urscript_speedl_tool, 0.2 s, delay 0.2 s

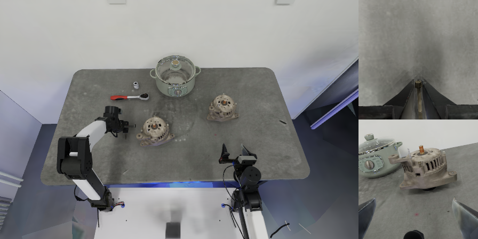R 260 825 340, -12 17 98, 97 25 8, 88. L -284 953 496, 14 92 37, 99 -13 -6, 9. Camera 979, 1 86 50, 100 -1 0

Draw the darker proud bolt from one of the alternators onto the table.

speedl(in_tool([0.000, 0.000, 0.000, 0.00, 0.00, 0.00]), a=5) # right
rq_move(0) # right
speedl(in_tool([0.004, -0.001, -0.004, -0.01, 0.04, 0.03]), a=5) # left
rq_move(193) # left
